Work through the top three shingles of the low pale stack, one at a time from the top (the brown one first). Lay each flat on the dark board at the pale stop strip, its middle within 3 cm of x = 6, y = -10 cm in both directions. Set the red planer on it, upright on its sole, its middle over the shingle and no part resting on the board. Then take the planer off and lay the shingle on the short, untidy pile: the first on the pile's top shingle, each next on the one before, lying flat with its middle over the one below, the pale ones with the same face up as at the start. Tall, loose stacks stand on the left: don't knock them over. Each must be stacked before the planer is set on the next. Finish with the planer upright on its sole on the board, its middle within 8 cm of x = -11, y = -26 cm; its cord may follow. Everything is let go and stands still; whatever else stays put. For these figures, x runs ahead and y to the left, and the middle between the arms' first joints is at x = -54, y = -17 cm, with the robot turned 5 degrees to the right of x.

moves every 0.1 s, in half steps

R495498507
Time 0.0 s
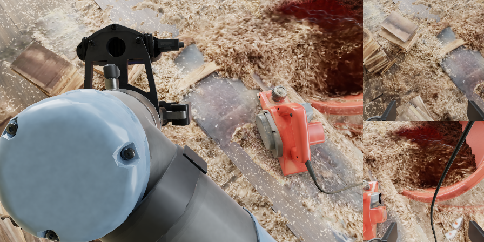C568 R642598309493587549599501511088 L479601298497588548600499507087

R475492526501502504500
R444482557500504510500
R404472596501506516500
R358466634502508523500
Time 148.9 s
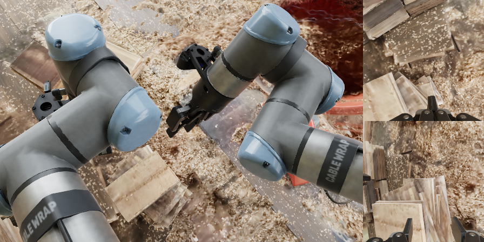C568 R492649305450583474571556543053 L451650297491598481475516596000

R495506526500516500500 L492502541500512500500
R495506526500516500500 L492502541500512500500
R492506529500516502500 L492502543498512500500
R492506529500518502500 L491502547498512500500
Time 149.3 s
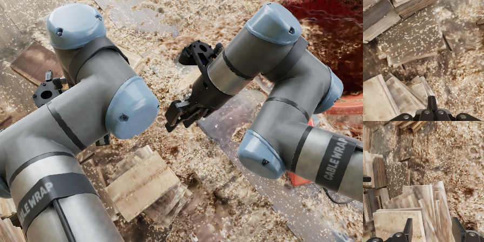C568 R491649307448582477573557538053 L450650302490598482480516597000

R492506531500518502500 L491502549498512500500
R492506531498520502500 L489502549500512500500
R492506529498518502500 L491502545500512500500
R492506529498518502500 L489502545500512500500
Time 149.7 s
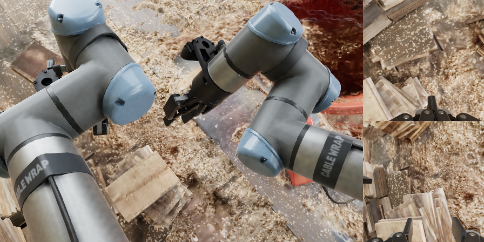C568 R490649311446582480575558532053 L449650307489598482484516597000

R492506531500518502500 L489502545500512500500
R490506531500520502500 L489502547498512500500
R490504533500520502500 L489502549498512498500
R490506533500520502500 L488502551498514498500
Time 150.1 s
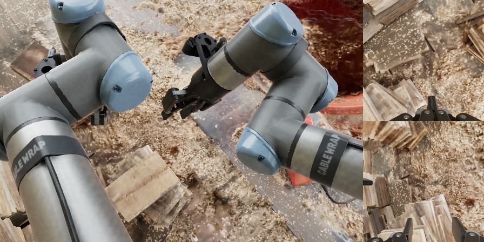C568 R489649314444581484577558526053 L447650313488598482489517598000

R490506533500520502500 L491502549498514498500
R491506527500516502500 L492502539500510498500
R491504527500518502500 L492502539500510500500
R490504529500518502500 L492504541500510500500
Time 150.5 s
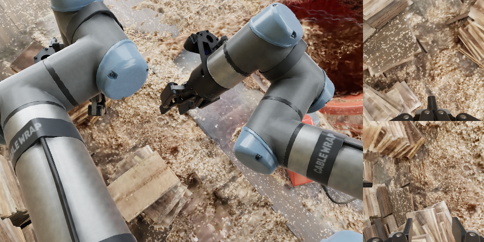C568 R488649317442581488578559521053 L446650317488598482494517598000

R488504530500518502500 L491504545500512500500
R488504532500520502500 L491504547500512500500
R488504532500520502500 L489502549498512498500
R487504534500520502500 L489502549498512498500
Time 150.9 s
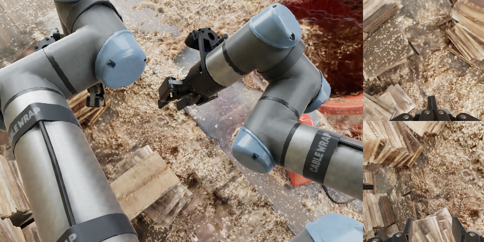C568 R486649321440580493579560514053 L445650323487598483499517599000

R489504526500516502500 L491502539498510498500
R489504526500516502500 L492504539498510498500
R487506528500516502500 L492504541500510500500
R486506530500518502500 L492506543500512500500
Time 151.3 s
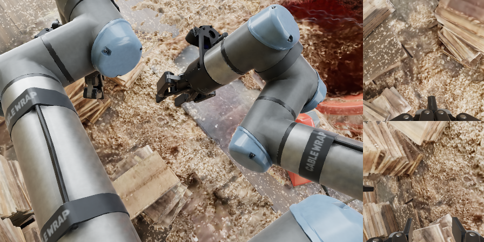C568 R485649324439579497579561509053 L443650328487598483503518598000

R486506532500518502500 L491506547500512500500
R484506532499520504500 L489506549498512500500
R484506532499520504500 L489504549498512498500
R484506530499518504500 L489504545498512498500
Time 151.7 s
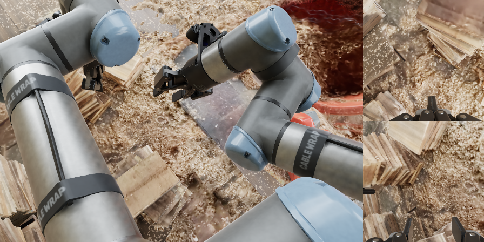C568 R483649328438579502579562502053 L442651334486598483508518598000

R484506530502516502500 L489506545498512498500
R484506530502516502500 L489506545498512498500
R482506529502516502500 L489508547498512498500
R482508531502516502500 L489508547498512498500
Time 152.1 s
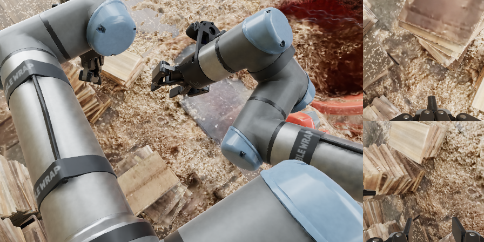C568 R481650332437578506578563497053 L440651339486598484513518597000

R480508531500516502500 L489508549498512498500
R480508531500518502500 L489508549498512498500
R480508531500518502500 L489508549498512498500
R485508526500514502500 L491508539498510498500
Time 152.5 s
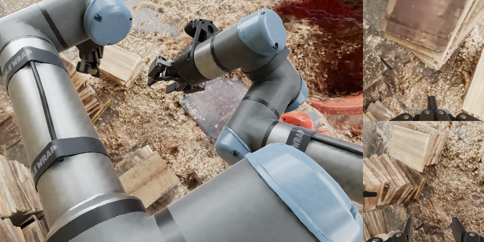C568 R479650335437577510577563493053 L439652344486598484517519597000

R483508525502512502500 L491508539498510498500
R483510525502512502500 L489510539498510498500
R481510527502512502500 L488510540498510498500
R478512528502512502500 L487512544498510498500
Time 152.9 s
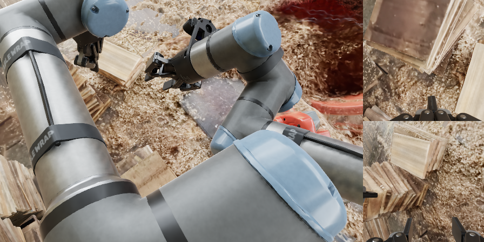C568 R477651338437576514576564488053 L437653349486598484522519596000

R478512528500512502500 L487512546498512498500
R478512530500512502500 L487512546498512498500
R478512530500514502500 L485512546498512498500
R481510525500512500500 L489510539498510498500
